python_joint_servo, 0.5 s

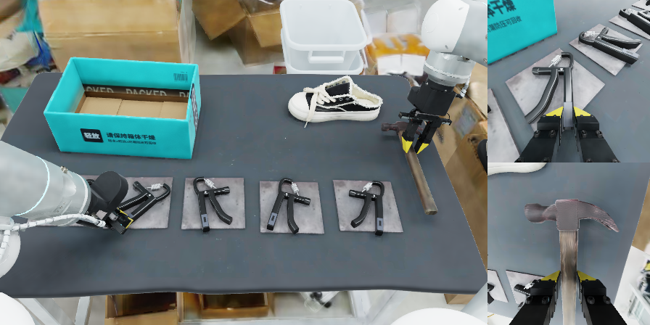R joints -27 55 -17 73 -45 6 95, 832 -470 62, -31 16 -94, -1 -99 -17, 26. L joints 92 92 35 115 92 59 -66, 644 241 21, 32 -30 -90, -68 -73 0, 16. Camera 141 -4 849, 63 -3 -77, -2 -100 2
right.servo_j([-0.474, 0.958, -0.301, 1.272, -0.778, 0.107, 1.652])
right.gripper.move(0.026)
left.servo_j([1.614, 1.603, 0.608, 2.008, 1.602, 1.024, -1.148])
left.gripper.move(0.016)

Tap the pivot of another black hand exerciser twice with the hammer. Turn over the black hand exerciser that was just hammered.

right.servo_j([-0.451, 0.947, -0.338, 1.282, -0.794, 0.145, 1.657])
right.gripper.move(0.000)
left.gripper.move(0.000)
